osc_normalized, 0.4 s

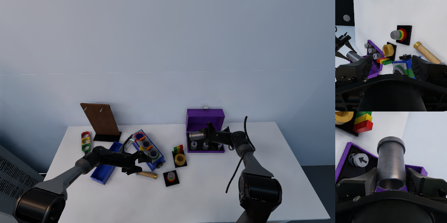R 443 -249 167, 57 52 -63, 60 27 76, 44. L 291 46 159, 9 -79 -61, -18 59 -79, 78. Camera -60 -53 916, 67 -2 -74, -3 -100 0

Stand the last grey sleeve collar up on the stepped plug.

[-0.106, 0.151, 0.062, 0.429, 0.123, -0.185, 0.40, 0.466, -0.459, 0.133, -0.313, 0.400, 0.252, -0.57]
